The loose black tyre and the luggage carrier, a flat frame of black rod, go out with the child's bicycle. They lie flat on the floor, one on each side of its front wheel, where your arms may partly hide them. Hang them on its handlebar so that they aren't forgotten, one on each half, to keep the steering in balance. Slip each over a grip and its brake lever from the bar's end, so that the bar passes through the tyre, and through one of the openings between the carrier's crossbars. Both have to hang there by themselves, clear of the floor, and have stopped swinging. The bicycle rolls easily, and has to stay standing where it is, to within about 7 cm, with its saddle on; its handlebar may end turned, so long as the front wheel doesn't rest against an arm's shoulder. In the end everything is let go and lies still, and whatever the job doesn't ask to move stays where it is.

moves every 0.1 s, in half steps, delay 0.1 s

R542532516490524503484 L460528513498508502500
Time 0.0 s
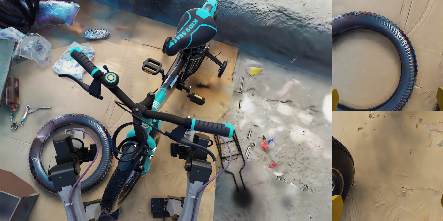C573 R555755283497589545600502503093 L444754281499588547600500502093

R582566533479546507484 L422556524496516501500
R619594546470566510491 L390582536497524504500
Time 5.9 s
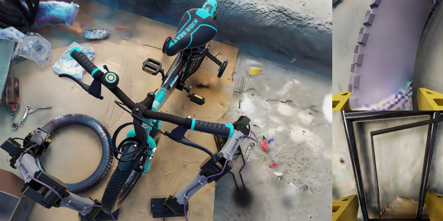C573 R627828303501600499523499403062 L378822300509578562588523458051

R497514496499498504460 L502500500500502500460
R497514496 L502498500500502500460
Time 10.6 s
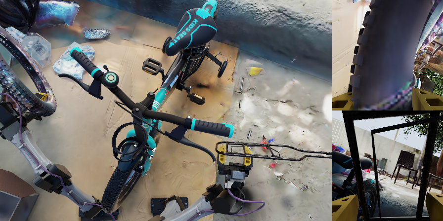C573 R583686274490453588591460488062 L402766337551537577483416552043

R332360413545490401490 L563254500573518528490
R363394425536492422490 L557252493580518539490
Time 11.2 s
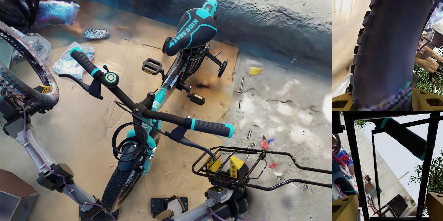C573 R562665264456452576557420482062 L407756341555529578473418550043

R467470474512498502490 L536310474570514550490
R467468472514498502490 L536312474570514550490
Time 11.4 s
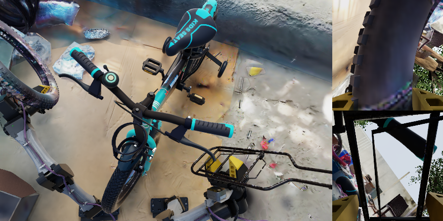C573 R562665264456452576556420482062 L407755341555529578473417549043

R469468474514498502490 L536320474568514549490
R471470474514498502490 L529336480564512547490
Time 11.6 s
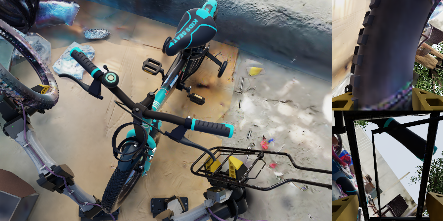C573 R561665264456452576556419482062 L408751341556526579475415546043

R479474479512498504490 L520362484557508544490
R491482489507498505490 L511396491544504534490
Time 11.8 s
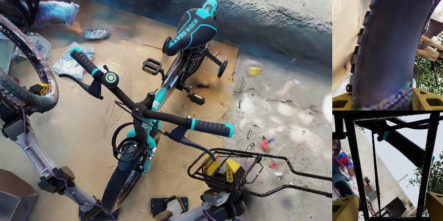C573 R558663261455450574555419479062 L411742339557522579482409538043

R506492499501498506490 L500440498529500524490
R517500508497500508490 L489482509513496512490
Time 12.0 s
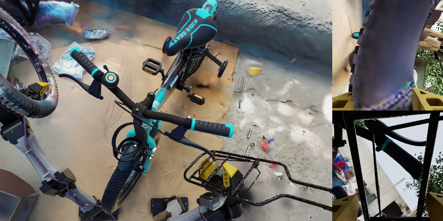C573 R556661259454448572555420476062 L413732337558517580493403525043

R521504511495500507490 L482516516498492500490
R521506513495500505490 L479536519489490491490
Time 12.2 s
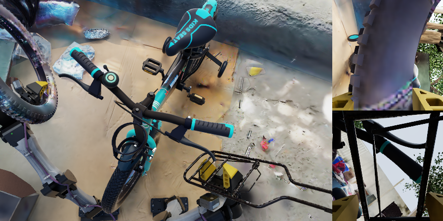C573 R556661259455447572556420476062 L414726337558513580500401516043

R515506510 L480540517483490488490
R509506505 L482540516483492488490
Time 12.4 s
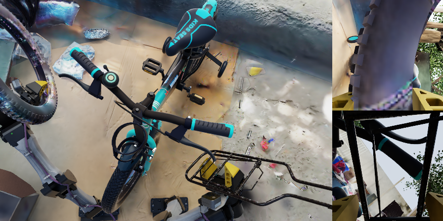C573 R557661260456447572557421477062 L413727337557513581500401516043

R502504502 L487530510487492490490
R494504499 L489526509489496492490
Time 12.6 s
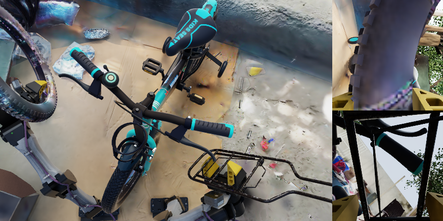C573 R559661261457447572559422478062 L412728338556514582498402518043

R494502499 L491524507491498495490
R494502499 L493518505
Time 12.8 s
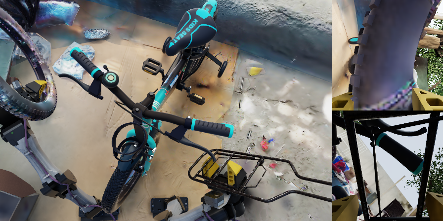C573 R559661261457447572559422478062 L412729338555515582496402521043

R494502499 L495512505
R494502499 L498504502
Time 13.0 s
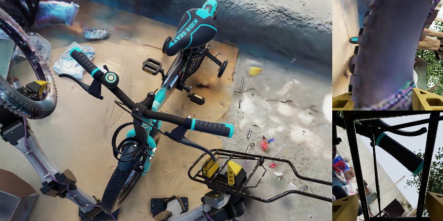C573 R559661261457447572559422478062 L412731338555516582494403523043

R494502499 L500496500
R494502499 L502488498505502505490
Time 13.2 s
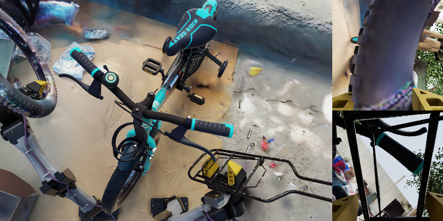C573 R559661261457447572559422478062 L411733339555517582493403525043

R494502499 L502486498507502505490
R494502499 L502492498507502505490
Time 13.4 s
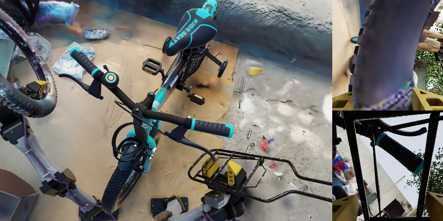C573 R559661261457447572559422478062 L411732339555517582493403524043

R494502499 L500498498
R494502499
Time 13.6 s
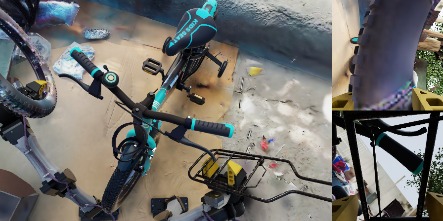C573 R559661261457447573559422478062 L411731339555517582494403524043

R496502499
R496502497
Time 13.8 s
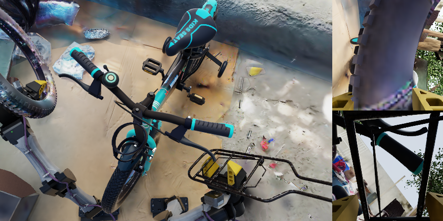C573 R559661261456447573558422478062 L411732339555516582495403523043

R496502497 L503496496
L505490495
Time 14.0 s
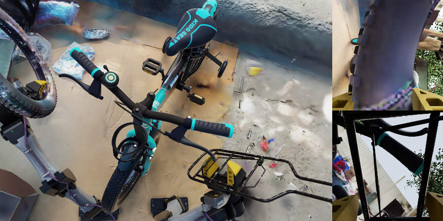C573 R558661261456447573558421478062 L411733339555516582495403523043

L505486495
L505486495
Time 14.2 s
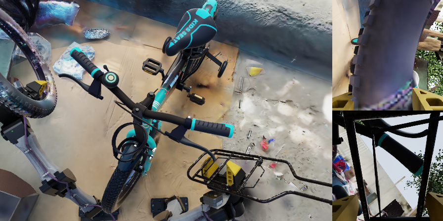C573 R558661261456447572557421477062 L411733339555516582495403523043

L505488495
L503490494
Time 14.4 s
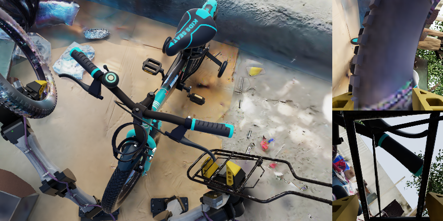C573 R558661261456447572557421477062 L411733339555516582495403522043

L503490494
L503490494
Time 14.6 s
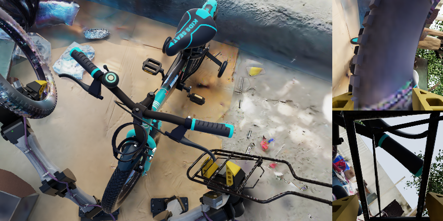C573 R558661260456447572557421477062 L411733339556516582495403522043

L504490497
R504500503 L504490497
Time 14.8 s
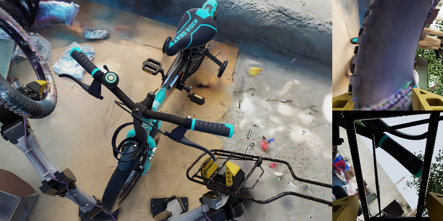C573 R558661260455447572557421477062 L411733339556516582495403522044

R504500503 L503490496
R495488507496494497490 L531484498505506507490
R488476513495486491490 L560476502511514511490
R490476513497486492490 L560476502511514511490
R487478519495482491490 L582472503514520516490
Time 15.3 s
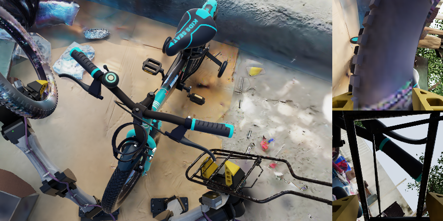C573 R556659261452449571554419479062 L413731340557515581497402521044

R489482525491480491490 L591474502518522518490
R489484521493484491490 L566484501512518516490
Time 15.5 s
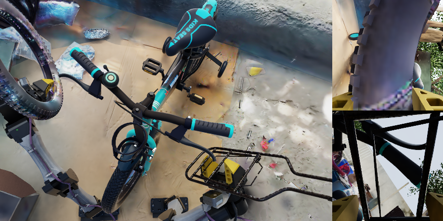C573 R555658262448451570553417481062 L420729340560515578501402517044

R490494531491484493490 L571484499514518516490
R489504541487482492490 L573486497514520516490
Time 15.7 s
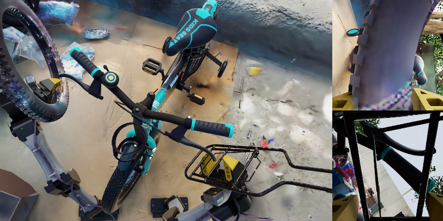C573 R554656263443453568550415484062 L426726340564514576507401512044

R493504537489486494490 L557492497509514509490
R505502541490492499490 L571490495509518511490
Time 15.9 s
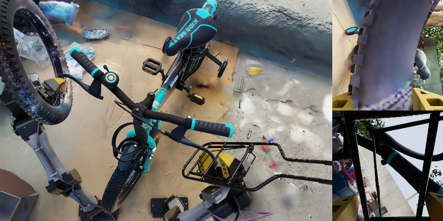C573 R551656265437457565548413488062 L430725340566513574512401507044

R510500544489494505490 L580486492511520511490
R511498538491496507490 L561494494505516507490
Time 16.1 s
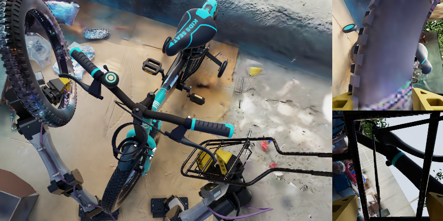C573 R550657267435459564546412490062 L435723340569513571516401502044

R513496540491496509490 L565500484500516502490
R513498540489496511490 L562504474492514499490
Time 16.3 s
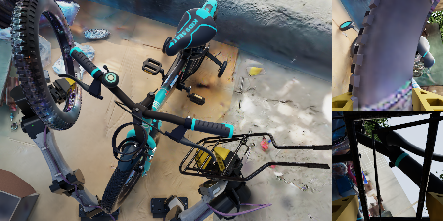C573 R549657268434460563545411492062 L441722340572512568520402496044

R507496539491490509490 L567512464488514498490
R507496539491488505490 L573520463484516496490
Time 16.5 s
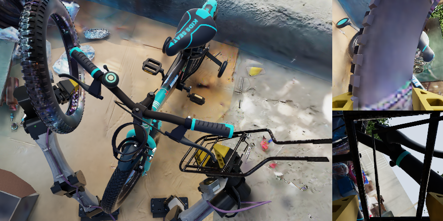C573 R548657270433461563546412494062 L445720338574512566522403493044

R505496539496488497490 L576532462481518493490
R503496539499486494490 L573540463475518493490
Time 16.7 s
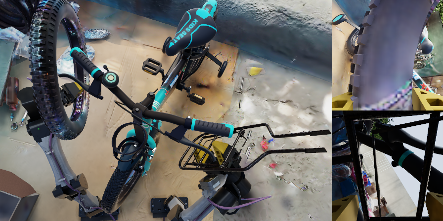C573 R548657272431462561546411496062 L450718334576511563524404488044

R497502536504488486490 L565548468471516490490
R492506531507492481490 L560552472469514490490
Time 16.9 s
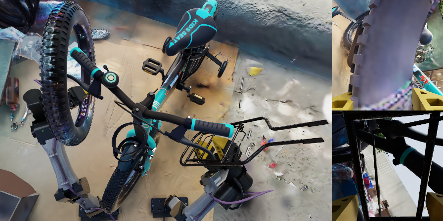C573 R548657275428464559544410498062 L456717331579512560525404485044

R490510527513498476490 L553562477463512489490
R487510522518504470490 L549564482461510489490
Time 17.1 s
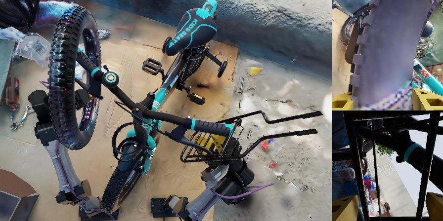C573 R548658278425467557539408498062 L461718328581512557525404485044

R490506517517504476490 L534560490463506489490
R496504518517506478490 L529562492461504489490
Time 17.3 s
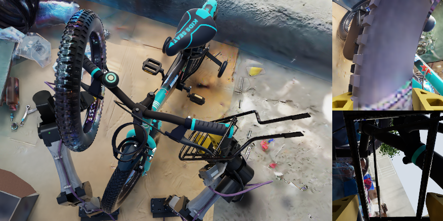C573 R546659278423470556532405494062 L464719327583513554525404485044

R505500523514506484490 L525558491463504491490
R510500530512506487490 L527556491463504491490
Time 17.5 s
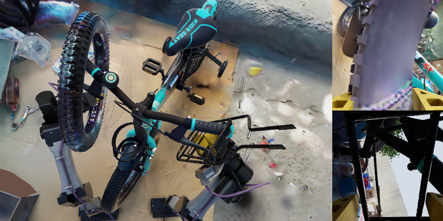C573 R545660278422474556522403486062 L466721326584514553524404487044

R512500530505504495490 L523552493465502491490
R514500534505504493490 L517548496467500492490
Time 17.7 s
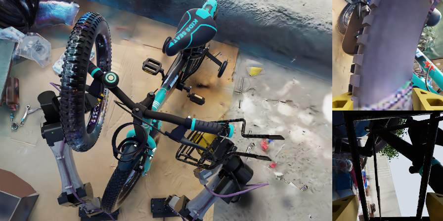C573 R544660278421475556517403482062 L468721325585515551524404487044

R515500536509504489490 L508546499469500492490
R514498534509502491490 L506544501469498492490
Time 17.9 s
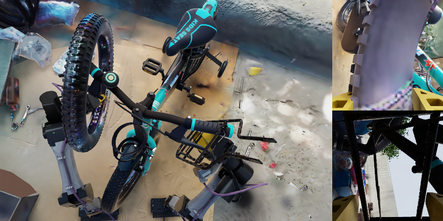C573 R544660280421478557511403477062 L469722325585515551524404488044

R515500536509502489490 L506544503469498492490
R517500537512504487490 L504544503469498492490
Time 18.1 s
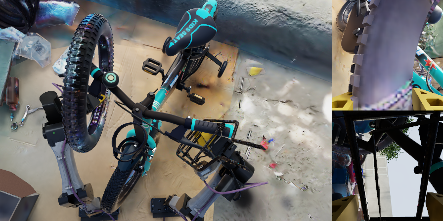C573 R545660281420479557507404474062 L469722325585515551524404488044

R516498534509504489490 L504540503469498492490
R514498528 L504536503473498492490
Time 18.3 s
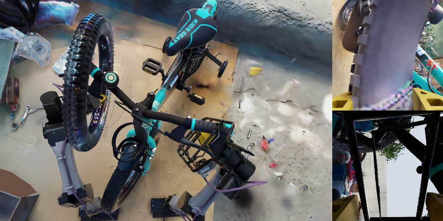C573 R545661282420481557500405469062 L469723324585516550524403491045

R513496524 L501530504479500493490
R513496522495498509490 L499522506486500496490
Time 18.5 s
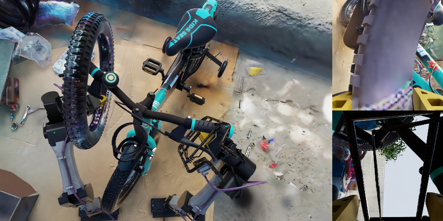C573 R545661282420483558495406466062 L469725324585518550522403497045

R513496522492496513490 L499514506492500497490
R513496524490496513490 L499508508
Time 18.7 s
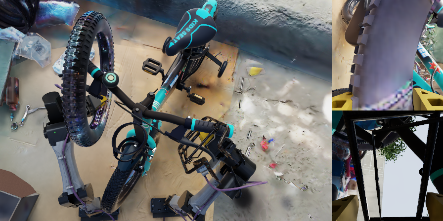C573 R545661283420483557494407465062 L470726323585519550521402502046

R512494520490496513490 L499506510
R508494513492498513490 L499506510
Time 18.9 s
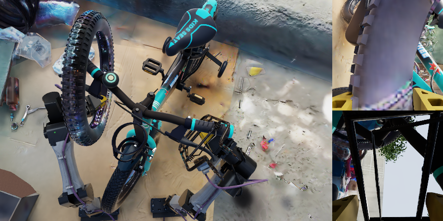C573 R546661284420483557495406466062 L470726323585519550520402503046

R504492503495498509490 L499506510
R499492496499498506490 L499504508
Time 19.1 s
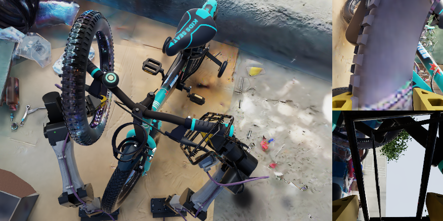C573 R547662286420483558498405469062 L469727324585519550520402504046

R495492493 L499500504506502501490
R497492494 L500494502508502501490
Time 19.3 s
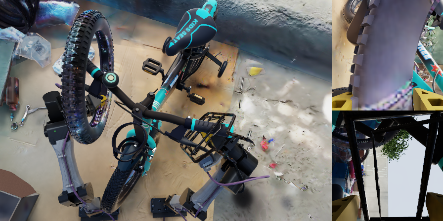C573 R547661286420483558500404471062 L469728324585520549520402505046

R497494496506500501490 L500492500508502501490
R497496496 L500490500508502501490
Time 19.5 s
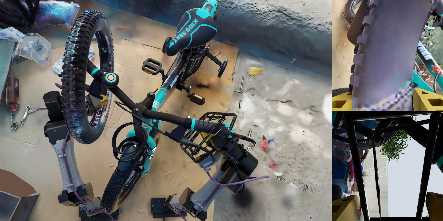C573 R547661286420482557501404471062 L469728325585519550520402504046

R497498496 L502494498
R497500496 L503496496
